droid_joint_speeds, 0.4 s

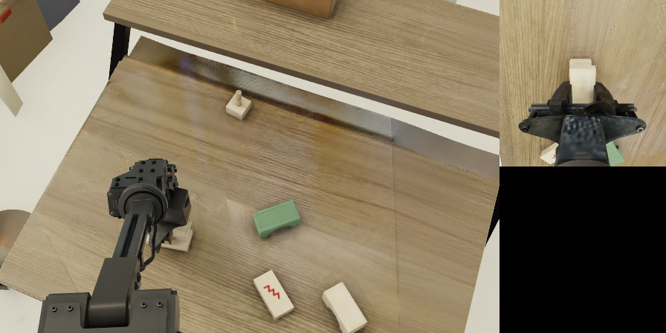R joints 23 7 30 2 50 103, 260 117 49, 1 0 -100, 99 16 1, 29. Camera 4 -102 847, 42 16 -89, 36 -93 0

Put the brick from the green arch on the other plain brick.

[0.00, 0.05, 0.00, 0.00, -0.04, 0.00, 0.71]
